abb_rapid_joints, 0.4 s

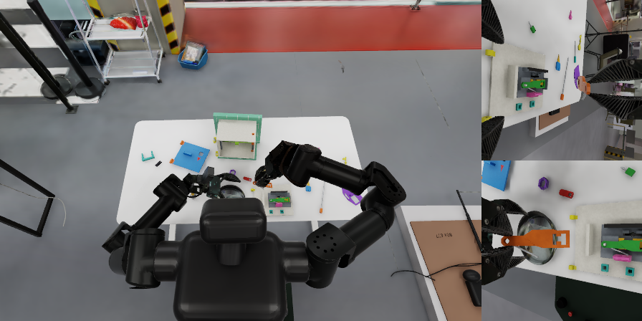R joints -71 -55 68 -130 147 -62 -57, 363 -82 206, -7 45 -89, -100 -9 4, 14. L joints -14 37 -36 -103 19 15 -54, 365 -27 98, 1 -93 -37, -100 -4 6, 88. Camera -122 -30 1256, 49 1 -87, 1 -100 -1
T_ROB_R: MoveAbsJ [-71.4,-55.0,68.1,-129.6,146.6,-62.4,-57.2], vmax, fine, tool0;
T_ROB_R: g_MoveTo 13.7;
T_ROB_L: MoveAbsJ [-14.4,37.0,-35.7,-103.3,19.4,14.6,-53.9], vmax, fine, tool0;
T_ROB_L: g_MoveTo 87.7;

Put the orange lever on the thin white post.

T_ROB_R: MoveAbsJ [-75.5,-52.0,80.8,-130.6,157.6,-66.7,-58.4], vmax, fine, tool0;
T_ROB_R: g_MoveTo 0.0;
T_ROB_L: MoveAbsJ [-16.0,34.6,-39.2,-103.8,15.2,18.0,-51.2], vmax, fine, tool0;
T_ROB_L: g_MoveTo 88.0;
